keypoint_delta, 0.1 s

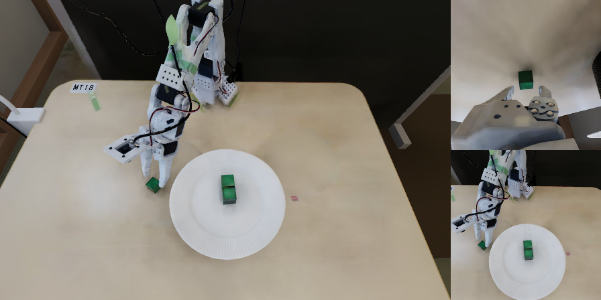R -118 422 209, -27 81 -53, 83 -9 -56, 32. Camera 456, 3 84 54, 100 -4 0

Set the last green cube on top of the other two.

R499510491498502505505501499
